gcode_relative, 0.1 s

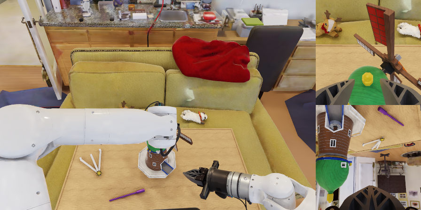R 352 -122 283, 48 77 -43, -85 53 0, 0. L 517 -22 348, 65 -3 -76, -4 -100 0, 31. Camera -36 18 979, 73 -5 -68, -5 -100 2

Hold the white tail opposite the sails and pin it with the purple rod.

T1 G91 G1 X-4.4 Y14.6 Z-7.3 A-2.1 B0.6 C1.7 S17.0
T2 G91 G1 X2.2 Y16.4 Z-0.7 A-0.6 B1.0 C1.8 S31.6
